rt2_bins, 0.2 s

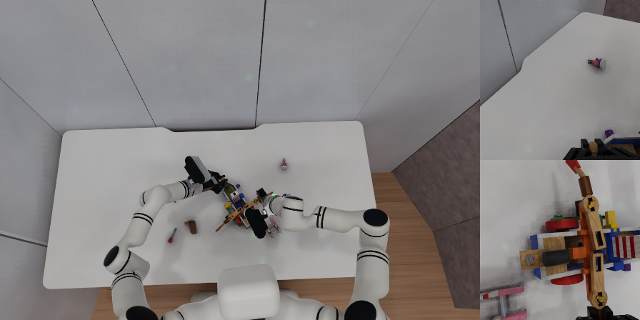R 387 -62 68, 37 19 -91, 80 44 41, 12. L 464 71 65, 38 -61 -70, -85 -52 0, 12. Camera 68 22 1350, 34 -1 -94, -3 -100 0

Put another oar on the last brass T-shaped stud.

0 126 128 128 127 128 114 255 128 128 128 128 128 128 255
